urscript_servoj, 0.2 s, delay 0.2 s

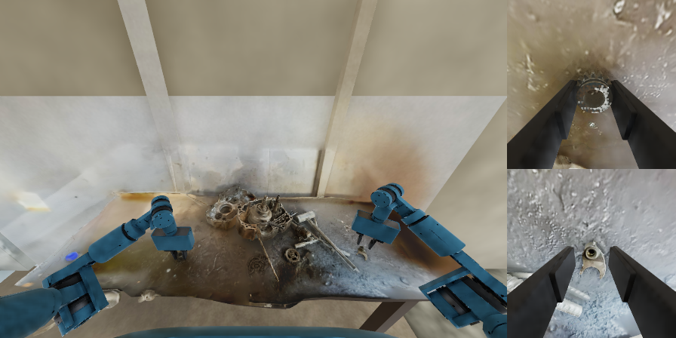R joints 147 -64 49 77 51 -110 -119, 513 -496 49, 1 0 -100, -52 -85 0, 36. L joints -124 -73 141 -105 -39 111 -59, 470 322 26, 0 0 -100, 1 -100 0, 33. Torso joints 330. Base. Camera 53 2 697, 87 0 -49, 0 -100 0
servoj([2.5648, -1.1120, 0.8528, 1.3367, 0.8910, -1.9189, -2.0717]) # right
rq_move(126) # right
servoj([-2.1578, -1.2797, 2.4590, -1.8351, -0.6774, 1.9436, -1.0274]) # left
rq_move(139) # left
set_torso([0.330])
set_base([0.000, 0.000, 0.0000])

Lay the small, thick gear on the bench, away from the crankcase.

servoj([2.5521, -1.1151, 0.8570, 1.3198, 0.8834, -1.8975, -2.0752]) # right
rq_move(130) # right
servoj([-2.1505, -1.2786, 2.4615, -1.8302, -0.6706, 1.9342, -1.0233]) # left
rq_move(163) # left
set_base([0.000, 0.000, -0.0003])
